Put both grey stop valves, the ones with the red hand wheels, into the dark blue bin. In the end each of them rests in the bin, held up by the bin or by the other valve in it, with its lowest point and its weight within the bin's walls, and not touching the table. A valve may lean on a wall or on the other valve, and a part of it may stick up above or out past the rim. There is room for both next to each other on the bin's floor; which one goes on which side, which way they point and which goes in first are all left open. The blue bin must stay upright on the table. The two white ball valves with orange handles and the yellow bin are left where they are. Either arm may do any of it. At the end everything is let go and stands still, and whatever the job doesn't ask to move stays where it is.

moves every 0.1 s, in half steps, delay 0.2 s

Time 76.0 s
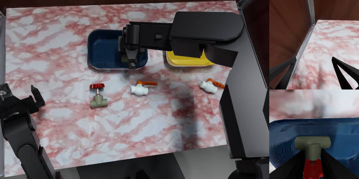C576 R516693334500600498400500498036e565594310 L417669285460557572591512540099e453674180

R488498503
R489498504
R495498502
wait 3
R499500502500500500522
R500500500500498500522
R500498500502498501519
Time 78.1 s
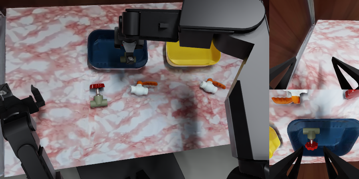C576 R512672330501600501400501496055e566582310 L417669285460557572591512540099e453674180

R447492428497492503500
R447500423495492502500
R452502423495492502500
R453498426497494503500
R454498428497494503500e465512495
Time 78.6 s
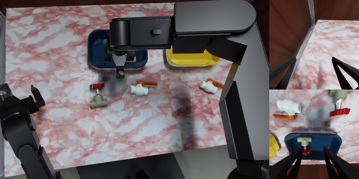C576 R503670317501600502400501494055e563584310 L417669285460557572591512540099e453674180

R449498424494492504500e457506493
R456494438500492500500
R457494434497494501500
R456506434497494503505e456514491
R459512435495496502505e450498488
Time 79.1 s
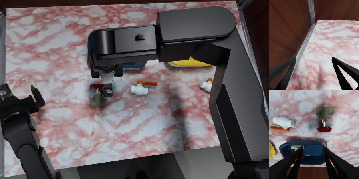C576 R493669302501600502401501490055e555589309 L417669285460557572591512540099e453674180

R470510460
R478504472501498498500
R486516483e469480490
R491524487e471474491
R500518500
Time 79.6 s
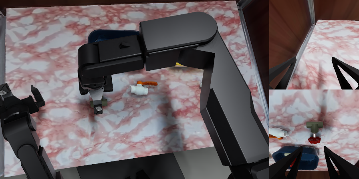C576 R484672288499600499401498486059e546591307 L417669285460557572591512540099e453674180

R496512500
R495514496
R495516496e479482493
R496518494498498499500e477482492
R500512500
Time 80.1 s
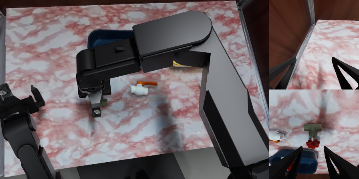C576 R484676287499600500401499486059e542589305 L417669285460557572591512540099e453674180

R494504504
R497502501
Re493490497
hold
hold
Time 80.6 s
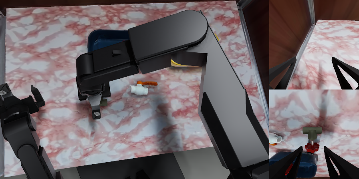C576 R484678286500600499401500485059e540588305 L417669285460557572591512540099e453674180

R497496501
R497498501
R497498503
hold
hold
hold
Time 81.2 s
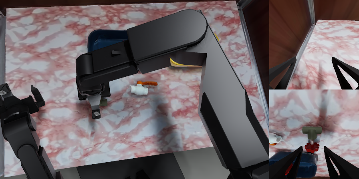C576 R483678286500600500401500485059e539588304 L417669285460557572591512540099e453674180

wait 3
R504528500
R508556497500502500500
R512572497
R512574492
R503552497
R501538498
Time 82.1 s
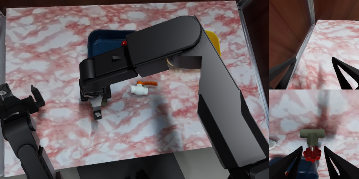C576 R484688287500600500401500486059e538593304 L417669285460557572591512540099e453674180

R502522501502500501460
R503512499500500500460
R503506499500500500460
R504504502501500498466
R504504500501500498466
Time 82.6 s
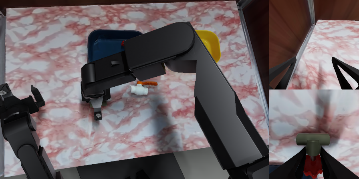C576 R484693286500600499401500486036e537597303 L417669285460557572591512540099e453674180

R502504501500500500466
R501478498
R503454499
R500420496
R494392504
R497394507
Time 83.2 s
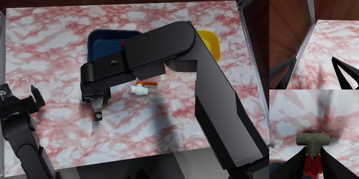C576 R485688285502600499401502487036e538594303 L417669285460557572591512540099e453674180

R501408503
R503446497
R503476499
R507492499
R507492499
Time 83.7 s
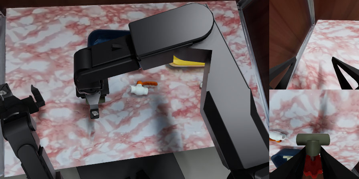C576 R484672286501600500401501487036e540583304 L417669285460557572591512540099e453674180

R507492499
R507492499
R505494498
R501494498
R501496498
hold
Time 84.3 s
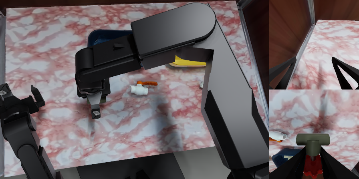C576 R484671286500600499401500486036e541582305 L417669285460557572591512540099e453674180

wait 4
R501498531
R506498560
R505498557
R506500564506504501490e501474498
R505502571e494468495
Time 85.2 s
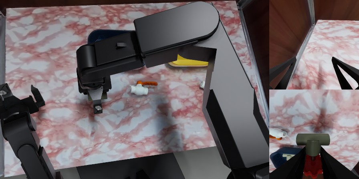C576 R485671291500600498401500484036e542581305 L417669285460557572591512540099e453674180

R511502586508500497490
R508504587505502498490
R514506590506504496490
R513502592507504499490
R511502591507504499490e504506502
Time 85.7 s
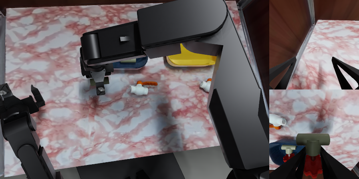C576 R486671305500600497402499482036e543576305 L417669285460557572591512540099e453674180

R514504594505504498490e505516504
R510510584502506501490
R513534577505504498490
R513552572504502495490
R512558560502502495490e488562501
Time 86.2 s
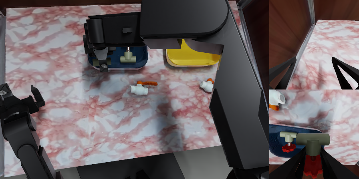C576 R488670324498600498402498482036e543576305 L417669285460557572591512540099e453674180

R503558537506502496490e491568500
R490554508498504504490
R495546506
R495536511
R492524507
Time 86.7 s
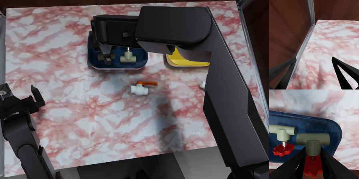C576 R491684333499600498401499483036e542588305 L417669285460557572591512540099e453674180

R494524504e495532496
R496524505e499534497
R493528490
R498522499
R498518505
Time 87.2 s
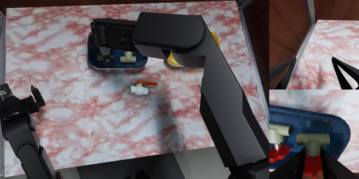C576 R490689333500600498402499482036e541594305 L417669285460557572591512540099e453674180

R495518506
R494518504
R493514497
R492508498
R492506498
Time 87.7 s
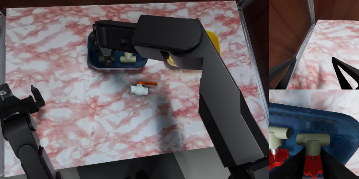C576 R491692334500600498401499483036e541596305 L417669285460557572591512540099e453674180

R492506498
R492504498
R491504500
R492504498
R498504499
hold
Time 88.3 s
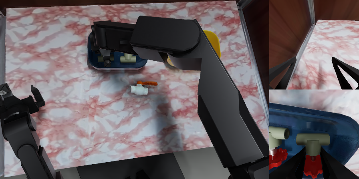C576 R489692334500600499402500482036e540597304 L417669285460557572591512540099e453674180

hold
hold
R502500501501502498522
R502500501501500498522
R498500499500500500519
hold
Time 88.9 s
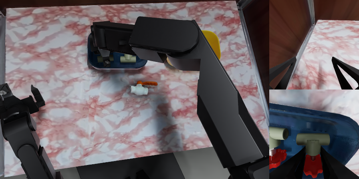C576 R490692334500600499402500483045e540597304 L417669285460557572591512540099e453674180

hold
hold
hold
R501468498
R501436498
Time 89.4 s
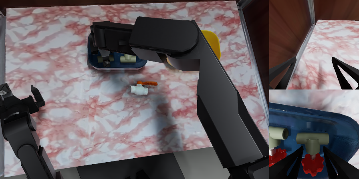C576 R489692334500600500402500483055e540595304 L417669285460557572591512540099e453674180

R499400493
R507388494
R515392482
R515400467
R513412462497496503500
